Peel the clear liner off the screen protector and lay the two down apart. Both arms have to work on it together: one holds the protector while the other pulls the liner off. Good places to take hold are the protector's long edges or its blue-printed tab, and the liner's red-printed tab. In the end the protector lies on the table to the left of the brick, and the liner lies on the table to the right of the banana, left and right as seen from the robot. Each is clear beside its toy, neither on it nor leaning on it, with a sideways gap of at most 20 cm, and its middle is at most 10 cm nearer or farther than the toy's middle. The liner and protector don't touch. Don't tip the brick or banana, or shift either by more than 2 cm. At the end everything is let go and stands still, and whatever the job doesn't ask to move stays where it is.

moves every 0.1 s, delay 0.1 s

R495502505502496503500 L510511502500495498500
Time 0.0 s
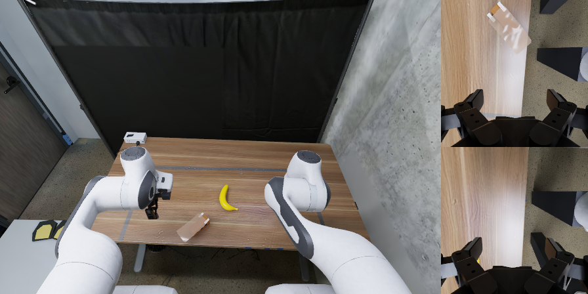C548 R566709347498600495498495400085e564620232 L438704350502600500503500400085e439620231

R489504510505492506500 L519523505500490497500
R486506513506490508500 L526530506500486495500
R481509514506488511494 L532539506499484494500
R479512514506486512494 L535543507499483494500
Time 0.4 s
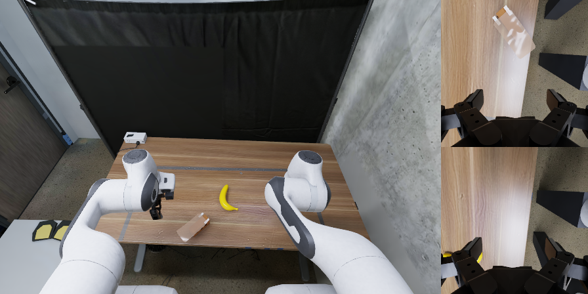C548 R564708350495600499504500400085e566619233 L442708351504600502511502401085e440620232

R479513513506487512495 L534541507499484494500
R479514513506487512500 L535541507499483494500
R479514514506486512500 L536541507499482494500
R480513513506487511500 L534539506500483494500
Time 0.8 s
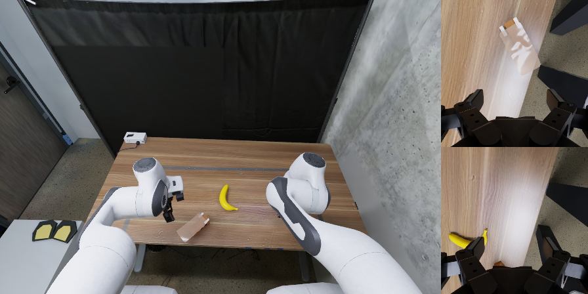C548 R559710354485599505517508402079e569619234 L450719353509600504526502404085e441617237

R480513514506487511495 L534541505500483494500
R479513515506487512495 L535542505500483494500
R480513514506487511495 L532540505500484495500
R479513515506487511500 L531543504500483495500
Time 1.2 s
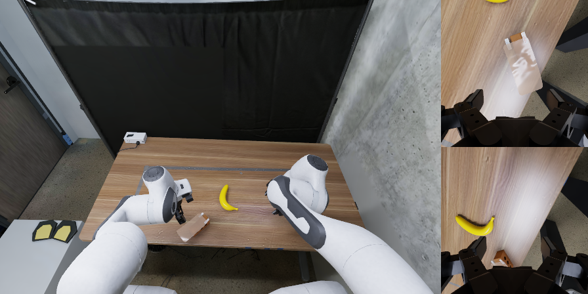C548 R555712358474596510528517405074e573618237 L459729355513599508542502409085e441615244

R479513515506486511500 L530545504501482494500
R480513514506487510500 L526543503501483495500
R480513515506487511494 L521547501501483495500
R480512517507486511494 L517550500501482495500
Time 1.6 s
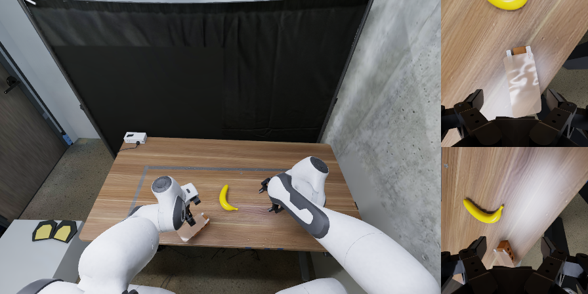C548 R549714363464592512538526411074e577617243 L466739357517598514556502417085e442613254

R482511515506488510495 L513546500501483495500
R480511518507486511500 L509541498499488497500
R478511521508485512500 L505536497498494499500
R477511524508484512494 L502525499
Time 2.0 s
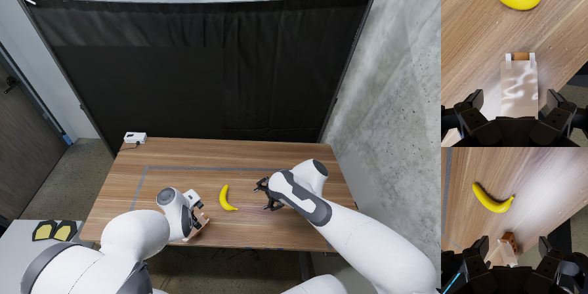C548 R544717366452587513545538419068e580616249 L470750358519596518567501426085e443612266

R480512523508485511494 L501515500
R483511522506487509495 L502508502
R489509517504491505500 L502505503
R490507514503493504500 L503504502
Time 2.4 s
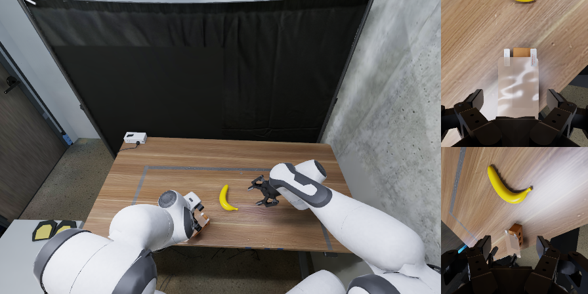C548 R539719371441580512551549430062e582614258 L470754357518597518569500427085e444612271

R490505512503494505500 L502505501
R489504510503493506500 L502505501
R490505509503493506500 L502505501
R490505509503493505500 L503505501
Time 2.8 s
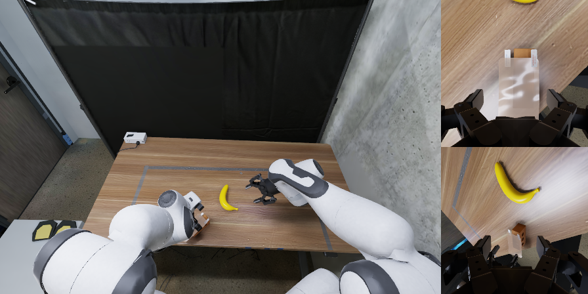C548 R536720374437577512553554434062e581614263 L470754357518597518569500427085e444612271

R490506509503493505500 L503505501
R491505508502494504500 L503505501
R494504506501496503500 L503505500
R496504505500498502500 L503505500
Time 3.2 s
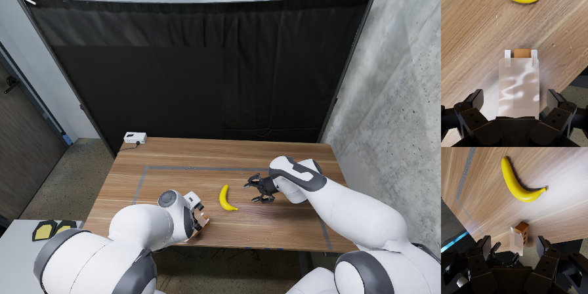C548 R535721376434574511555558439062e580613267 L470754357518597518569500427085e444612272

R496502504 L502505500
R496502503 L501505501
R496502502 L501505501
R496502502 L501505501
R497502502 L501505501
R497502502 L501504501
R497502502 L501504501
R496502502 L502504501
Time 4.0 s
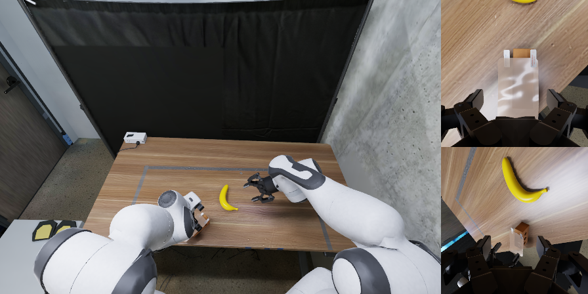C548 R535721376434574511555558439062e579613268 L470754357519597518568500427085e444612272

R496502502 L502504501
R497502502 L502504501
R498502502 L501504501
R498502502 L501504501
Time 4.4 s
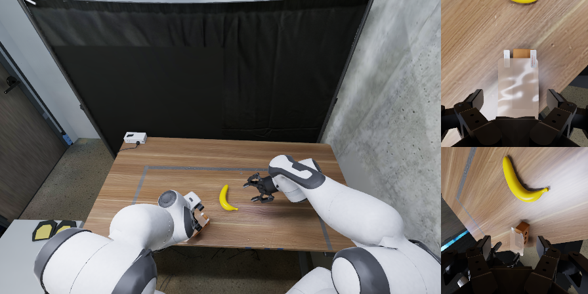C548 R534721376433574510554558440062e579613268 L470754357519597518568500427085e444612272

R498502502 L501504501
R498502502 L501504501
R498502502 L501503501
R498502502 L501503501
R498502501 L501503501
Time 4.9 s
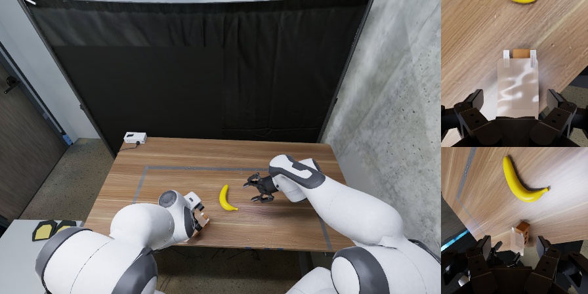C548 R534721377433573510554558440062e579613269 L470755357519597518568500427085e444612272

R499502501 L501503501
L501503501
L501503501
L500503501
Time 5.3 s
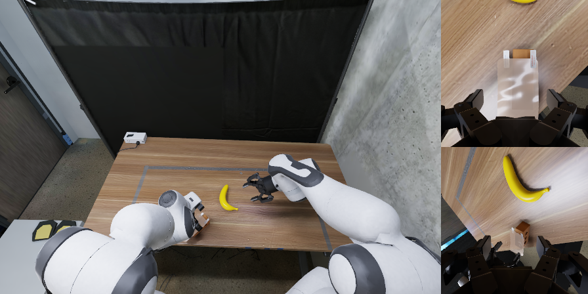C548 R534722377433573510555558440062e578613270 L470755357519597518568500427085e444612272

L500503500
L500502500
hold
hold
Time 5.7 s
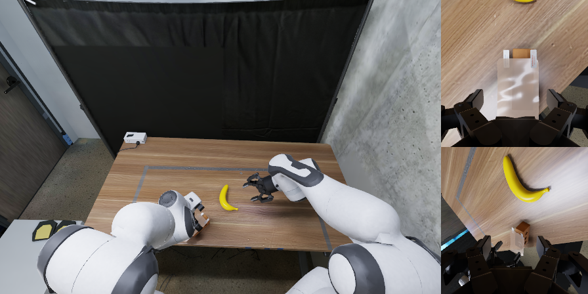C548 R534722377433573510555558440062e578613270 L470755357519597517568500427085e444612273

hold
L501507500
L501513500
L501515500
L501517500
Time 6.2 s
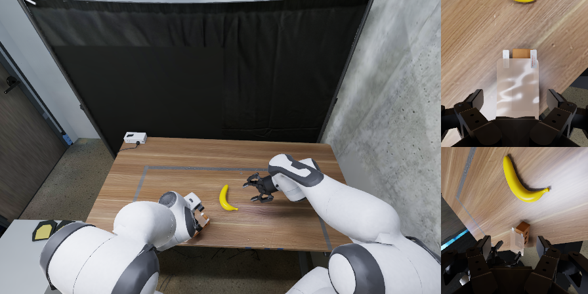C548 R534722377433573510555558440062e578613270 L470757357519596518568500427085e445613275

L501515501
L501513502
L501511502
L501509502
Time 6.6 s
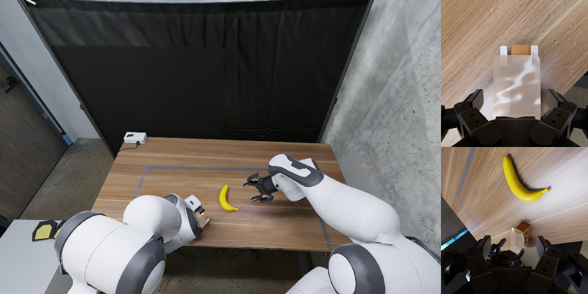C548 R534722377433573510555558440062e578613270 L470761357519597517568500427085e447614281

L501509502
L501509502
L501506502
L501504502
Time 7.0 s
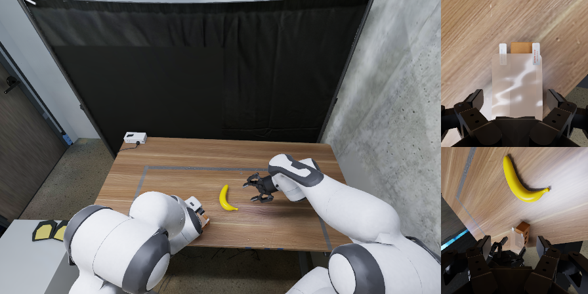C548 R534722377433573510555558440062e578613270 L470764357519597517568500427085e449614284

L501501502
L501499502
L501498502
L501498502
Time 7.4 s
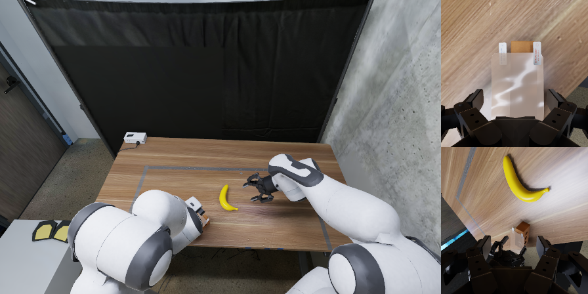C548 R534722377433573510555558440062e578613270 L470765357519597517568500427085e449615286

L501498502
L501499502
L501499501
L501499501
L501499501
L501499501
L501499501
R492502506503494505494 L501499501501501500469
R485505513507488509494 L501499501501501500469
R480509520509484511492 L501499501500501500472
R481517527509482510500 L501499501500500500488
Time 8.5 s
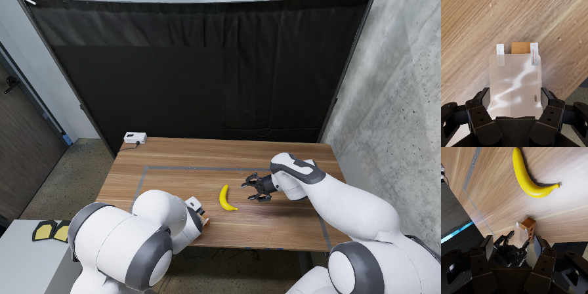C548 R530720377426566509553566447056e577613272 L470765357519597518568500427066e449615286

R480522531509482509494 L501500499499500500489
R480526533509481508500 L501500499499500500489
R480529534509481508494 L501489499499500500489
R480529533509480508500 L501478499
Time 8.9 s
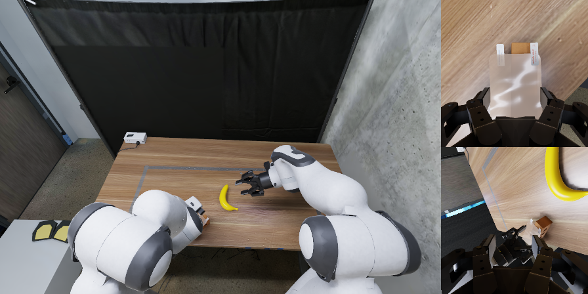C548 R523720383415553502549580465050e567615286 L470764358519597518568501426065e449615285

R482528530508481507494 L501464499501504498490
R485527528508482507500 L499451496502507495490
R489524523505486506500 L496450492503508495490
R489522520505487507500 L495453502503509495490
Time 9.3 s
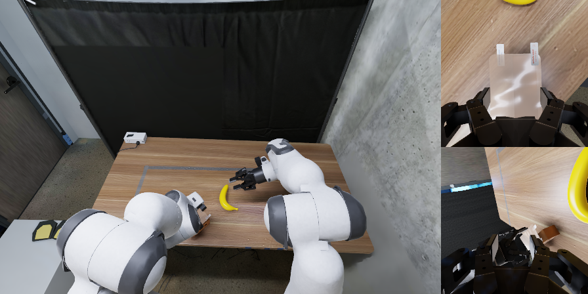C548 R516724391411544491545588484044e553622303 L473758361521596518564501423065e446614281

R489520519505487508500 L497460512503510495490
R489518517504488508500 L498469517502511496490
R489519518504487508494 L500479528502512496490
R488520518504487508494 L501486536501513496490
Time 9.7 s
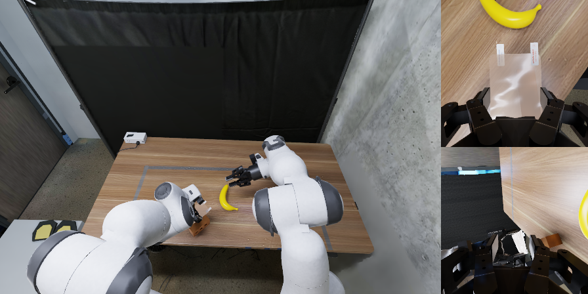C548 R512726395409537483538592496044e549629314 L473747366528594520557501418065e442612272

R488521518504487508495 L502492541501513496490
R487522512502490505500 L504497546500513496490
R486522506500494502500 L507501548500512496490
R485520500498497501500 L508502549500512495490
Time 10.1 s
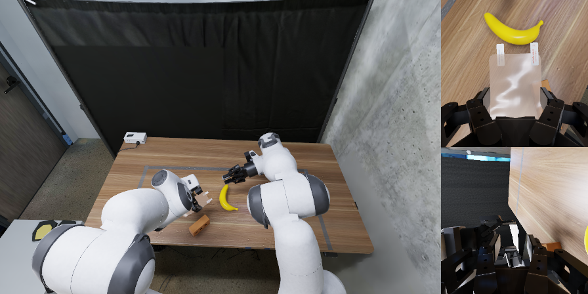C548 R507728399408532475531595507038e546636321 L474742378534592520546502411065e442613278

R485517497497498500500 L508501547500511495490
R487515496 L506500542499510495490
R490515497 L504499536499509495490
R491516498 L503498530499507495490
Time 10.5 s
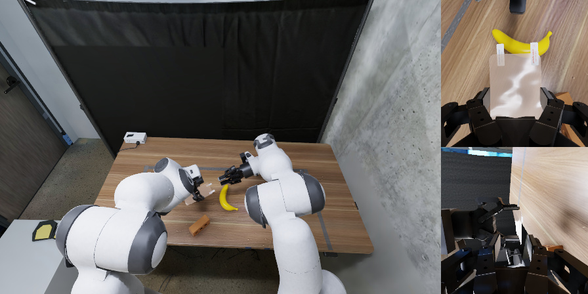C548 R502730398409530473529595507038e545638323 L477743391540590517536502407065e445615289

R492517498 L501497524499506496490
R494516498498501498500 L500497516499504497490
R493517497498501498500 L499496509499503497490
R492518497498501498500 L499496503499502498490
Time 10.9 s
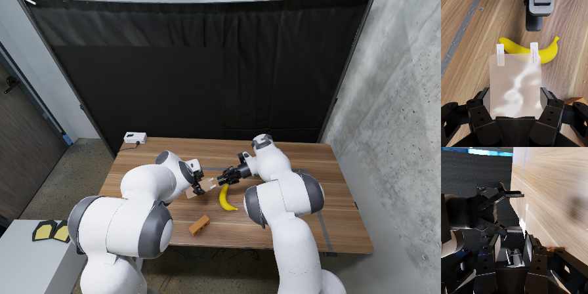C548 R500730398409530473529595508038e545638323 L479743398543589515531502405065e446618296

R491518496497501498500 L498496499
R490519495497501498500 L498496497
R491519494497501498500 L497496497
R491519494497502498500 L497496497
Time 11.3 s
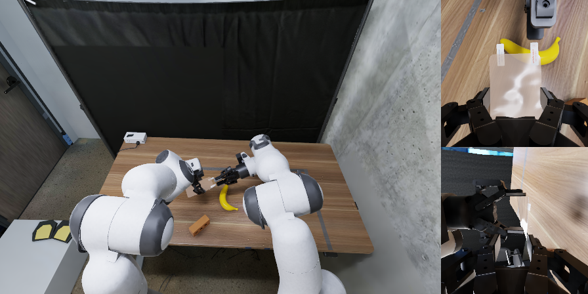C548 R497731398409530472529595508038e544638323 L479743399543589515530502405065e447618297

R494518495497502498500 L497496497
R497517495497502498500 L498496497498500498490
R498516495497501498500 L499495497498500498490
R498516495497501498500 L500495497
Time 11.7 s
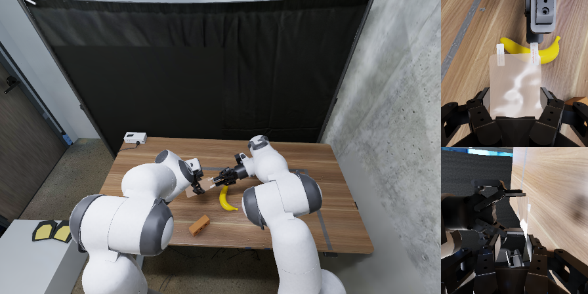C548 R496732398409530473529595508038e543638323 L478743399543589515530502405065e446618297

R499515496498501498500 L500495498
R499515496498501498500 L499495498
R500515496498501498500 L499496498
R500515496497501498500 L499496497
R500515496497501498500 L499496497
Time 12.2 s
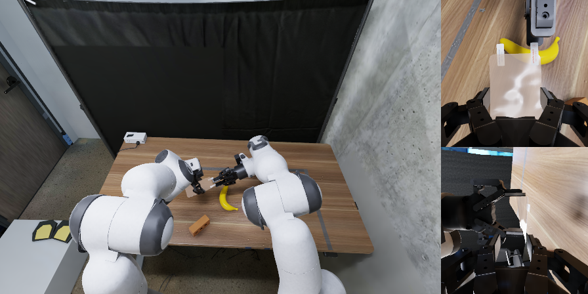C548 R496732397409530473529595508038e543638323 L478743399543589515530501404065e446618297

R500513497497501498500 L499496497
R500511498 L499496497
R500510498 L499496497
R500509498 L499496498
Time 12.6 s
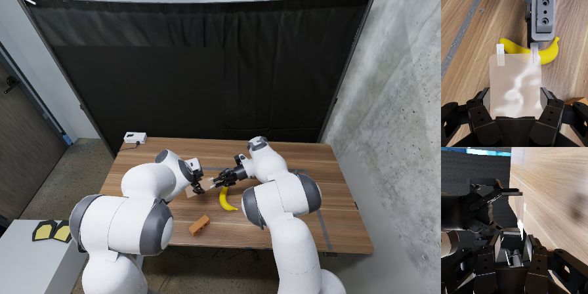C548 R495733397409531473530595507038e543638323 L478743399544589514530501404065e446618297

R500509498 L499496498
R500509498 L500496498
R500509498 L501497498
R500508498 L501497498
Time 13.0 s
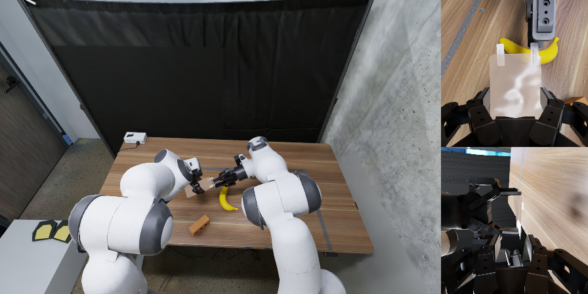C548 R495734397409531473530595507038e543638323 L478743399544589514530500405065e446618297

R501506499 L501497498
R501503500 L501497498
R502500501 L500497498
R502498502 L500497498
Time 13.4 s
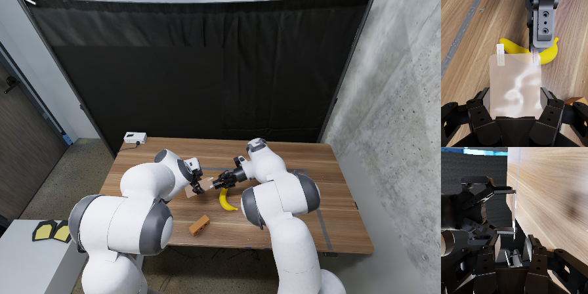C548 R495736396409531473531595505038e543639323 L478743399544588514530500404065e446618297

R501497502 L500497498
R501497502 L500497498
R500497501 L500497498
R500497501 L500497498
